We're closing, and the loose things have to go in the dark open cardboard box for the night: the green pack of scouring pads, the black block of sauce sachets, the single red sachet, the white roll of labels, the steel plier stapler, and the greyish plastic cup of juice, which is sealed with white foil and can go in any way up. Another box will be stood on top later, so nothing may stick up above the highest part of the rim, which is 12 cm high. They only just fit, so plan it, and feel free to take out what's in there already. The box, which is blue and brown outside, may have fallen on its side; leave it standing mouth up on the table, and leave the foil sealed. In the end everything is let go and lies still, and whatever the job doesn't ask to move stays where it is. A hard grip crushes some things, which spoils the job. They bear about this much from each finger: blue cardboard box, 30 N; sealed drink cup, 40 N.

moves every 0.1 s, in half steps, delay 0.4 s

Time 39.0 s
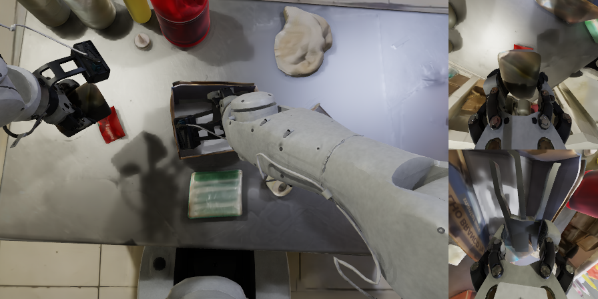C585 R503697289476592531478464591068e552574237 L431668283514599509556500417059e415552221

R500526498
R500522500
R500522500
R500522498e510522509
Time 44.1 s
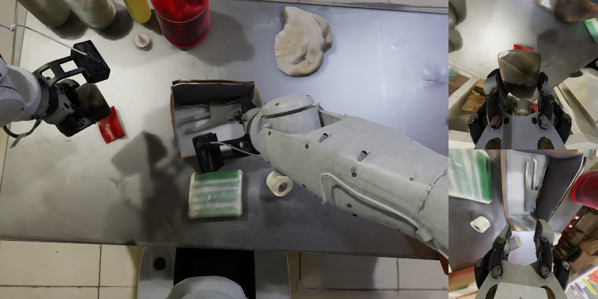C585 R516676273477596517470477593048e571558226 L431668283514599509556500417059e415552221

R544532448488494498500
R543538452489494498500
R540544451488494498500
R535546456489496498500
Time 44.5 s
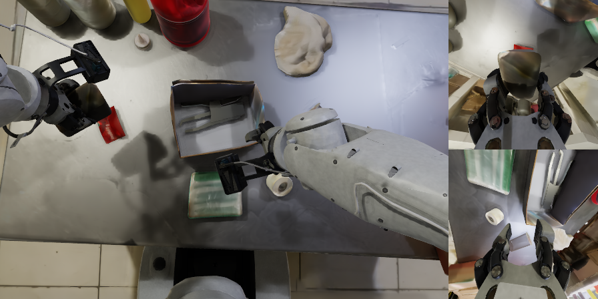C585 R525678263477597508465484592048e577558224 L431668283514599509556500417059e415552221

R530542462491498497500
R523536470492498499500
R518530477494498499500e518522511
R513524482496498499500
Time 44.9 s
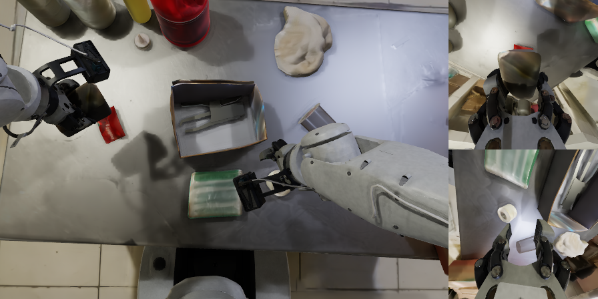C585 R534687254479598500460492591048e582561225 L431668283514599509556500417059e415552221

R510520484
R508516487496498501500
R506514489
R505512493
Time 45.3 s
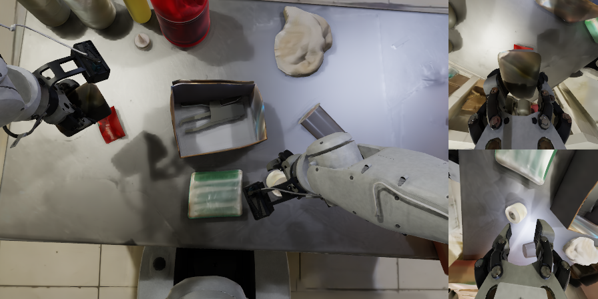C585 R538693249481598495459496591048e584564227 L431668283514599509556500417059e415552221

R505512493
R505512491498500500500
R505510491
R503508493
